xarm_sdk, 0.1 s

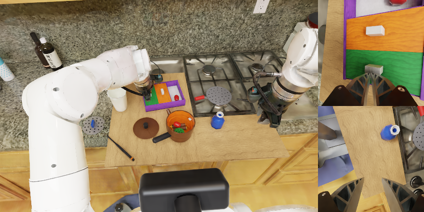R 344 -308 210, 17 1 -99, 95 -25 16, 32. L 626 76 72, 40 -8 -91, -91 -18 -38, 0. Camera -21 27 722, 65 -1 -76, -4 -100 -3
right.set_servo_cartesian([343.7, -308.4, 210.5, 170.9, -2.8, 75.7])
right.set_gripper_position(316)
left.set_servo_cartesian([625.8, 75.8, 72.4, -157.4, -8.5, -82.3])
left.set_gripper_position(0)

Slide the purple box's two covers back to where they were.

right.set_servo_cartesian([343.7, -308.5, 210.4, 170.8, -2.8, 75.7])
right.set_gripper_position(306)
left.set_servo_cartesian([630.1, 52.4, 68.0, -157.4, -8.3, -82.3])
